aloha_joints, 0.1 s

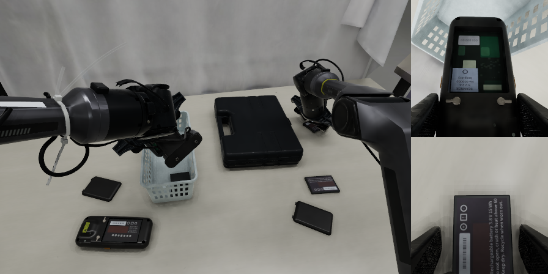R joints -5 150 -123 -31 55 73, 553 -445 13, 23 -45 -86, -89 -45 0, 67. L joints -50 113 -81 53 54 59, 396 48 169, 70 18 -69, -53 77 -34, 69. Camera -13 -37 516, 72 -6 -69, -9 -100 0
[-0.874, 1.966, -1.417, 0.917, 0.944, 1.024, 0.69, -0.085, 2.623, -2.138, -0.539, 0.955, 1.278, 0.67]

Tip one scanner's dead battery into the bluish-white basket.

[-0.737, 1.886, -1.497, 0.597, 0.876, 1.285, 0.58, -0.091, 2.623, -2.145, -0.537, 0.961, 1.278, 0.66]
